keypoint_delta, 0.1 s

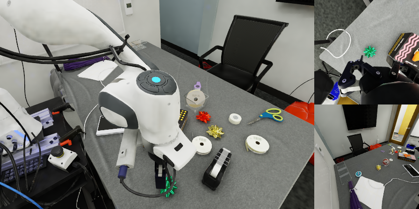R -10 495 222, -1 100 -2, 6 2 100, 88. Camera 611, -4 68 73, 100 5 0

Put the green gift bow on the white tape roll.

R511513490503503510499497501
